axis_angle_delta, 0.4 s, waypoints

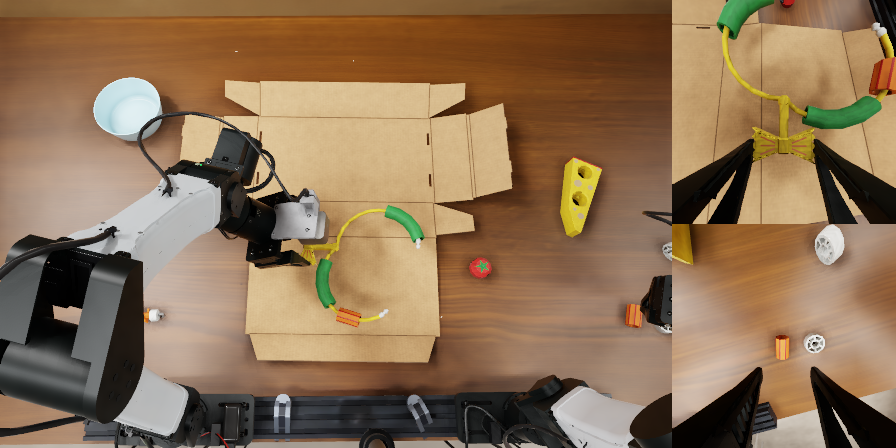R 151 -465 84, 8 -10 -99, -27 -96 7, 50. L 262 79 64, -10 -60 -79, -100 7 7, 61. Camera 65 30 788, 30 0 -95, -1 -100 0

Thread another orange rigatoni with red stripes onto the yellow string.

right position: 0.0 -0.1 -2.4; rotation: 0.70 0.67 -0.24 2.3; gripper: 5.0
left position: 0.0 0.0 0.0; rotation: 0.93 -0.37 0.07 0.1; gripper: 5.0
